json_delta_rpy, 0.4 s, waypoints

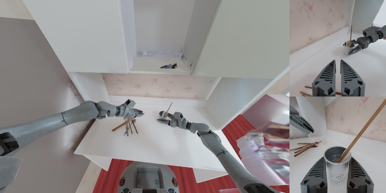R 546 -131 56, 63 68 -37, 73 -68 1, 101. L 512 53 150, 45 -63 -63, -82 -57 -1, 21. Base. Camera 55 23 699, 78 1 -63, 0 -100 -1

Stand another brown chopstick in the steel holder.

{"right": {"position": {"x": 0.0, "y": 0.2, "z": 0.1}, "rotation": {"roll": 0.0, "pitch": 0.1, "yaw": 0.0}, "grip": 0.80}, "left": {"position": {"x": 36.1, "y": 118.4, "z": -60.5}, "rotation": {"roll": 21.5, "pitch": 14.7, "yaw": 3.1}, "grip": 0.15}}
